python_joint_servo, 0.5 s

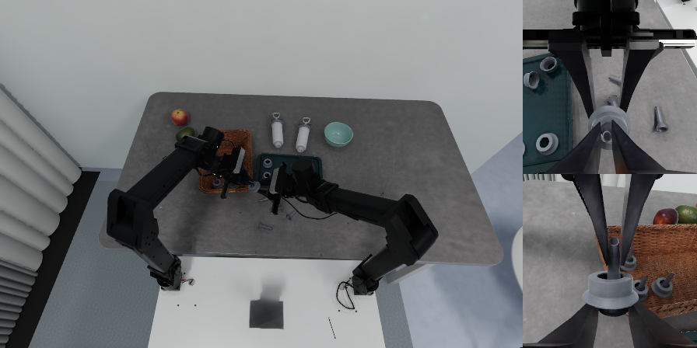R joints 40 88 46 12 -30 -27, 271 34 154, 24 87 -43, 97 -20 15, 21. L joints -22 90 73 -52 47 75, 271 62 189, -5 -77 -64, -97 19 -15, 6. Camera -185 22 953, 54 0 -84, 2 -100 1
right.servo_j([0.706, 1.532, 0.810, 0.209, -0.519, -0.469])
right.gripper.move(0.021)
left.servo_j([-0.384, 1.566, 1.276, -0.911, 0.829, 1.318])
left.gripper.move(0.006)

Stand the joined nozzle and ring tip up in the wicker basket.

right.servo_j([0.704, 1.532, 0.810, 0.209, -0.511, -0.469])
right.gripper.move(0.034)
left.servo_j([-0.383, 1.566, 1.278, -0.914, 0.829, 1.318])
left.gripper.move(0.000)
